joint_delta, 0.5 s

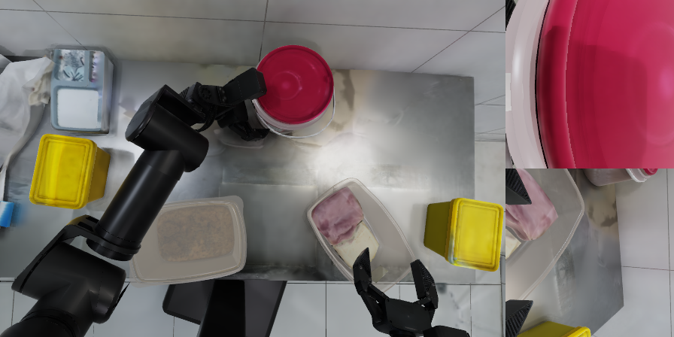R joints 57 -10 -4 -142 -6 23 2, 276 -242 139, 81 7 -58, 12 -99 4, 103. L joints -13 11 -11 -82 -26 29 -55, 504 116 20, 38 -54 -75, -82 -57 -1, 103. Camera 292 103 699, 8 -2 -100, 34 -94 4

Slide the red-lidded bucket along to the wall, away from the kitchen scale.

L417433405581539554598500
